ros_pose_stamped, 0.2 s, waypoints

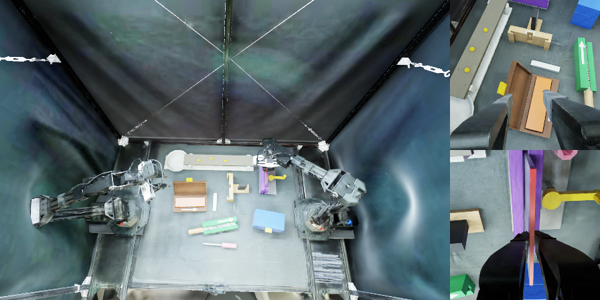R 214 -222 135, -5 -4 -100, -3 -100 5, 4. L 90 232 311, 26 -73 -63, -94 -33 0, 30. Camera -218 -1 1239, 44 -1 -90, 2 -100 2
right_pose: {position: {x: 0.2142, y: -0.2220, z: 0.1349}, orientation: {x: 0.999, y: -0.016, z: -0.023, w: 0.022}}
right_gripper: {position: 0.0037}
left_pose: {position: {x: 0.0898, y: 0.2319, z: 0.3110}, orientation: {x: 0.737, y: -0.521, z: 0.352, w: 0.250}}
left_gripper: {position: 0.0298}

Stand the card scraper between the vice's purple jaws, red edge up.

right_pose: {position: {x: 0.2142, y: -0.2221, z: 0.1353}, orientation: {x: 0.999, y: -0.014, z: -0.024, w: 0.024}}
right_gripper: {position: 0.0004}
left_pose: {position: {x: 0.0925, y: 0.2256, z: 0.3008}, orientation: {x: 0.742, y: -0.523, z: 0.346, w: 0.238}}
left_gripper: {position: 0.0296}
